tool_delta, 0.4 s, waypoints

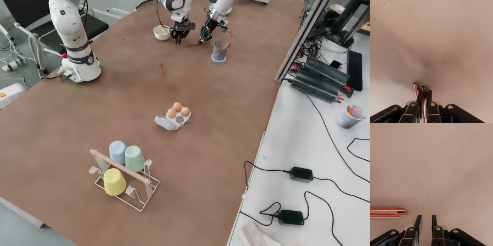R 7 836 1238, -9 100 -2, -92 -9 -38, 19. L 158 852 1275, -42 90 -14, 33 1 -94, 8. Camera 871, 5 82 58, 100 -6 0

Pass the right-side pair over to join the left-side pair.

R501497503501501507501 L499501500500500500499
